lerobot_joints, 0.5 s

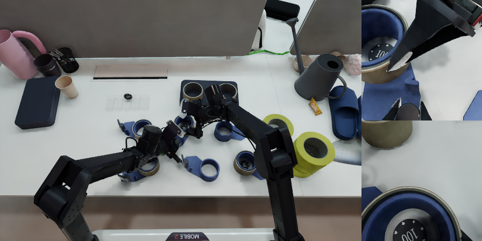R joints 22 132 104 -33 -40 -51, 461 -2 44, 8 73 -67, 99 -12 -1, 84. L joints -32 104 52 12 12 12, 376 31 42, 50 -57 -65, -75 -66 0, 19. Camera -8 -1 849, 51 2 -86, 0 -100 -2
{"right_j1.pos": 21.9, "right_j2.pos": 132.3, "right_j3.pos": 103.7, "right_j4.pos": -32.5, "right_j5.pos": -40.0, "right_j6.pos": -51.3, "right_grip.pos": 95, "left_j1.pos": -31.6, "left_j2.pos": 103.7, "left_j3.pos": 51.6, "left_j4.pos": 12.3, "left_j5.pos": 12.3, "left_j6.pos": 12.5, "left_grip.pos": 21}

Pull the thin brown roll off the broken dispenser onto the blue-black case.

{"right_j1.pos": 21.5, "right_j2.pos": 127.0, "right_j3.pos": 110.2, "right_j4.pos": -43.1, "right_j5.pos": -38.5, "right_j6.pos": -48.4, "right_grip.pos": 81, "left_j1.pos": -31.7, "left_j2.pos": 103.8, "left_j3.pos": 51.7, "left_j4.pos": 11.8, "left_j5.pos": 12.0, "left_j6.pos": 12.6, "left_grip.pos": 8}
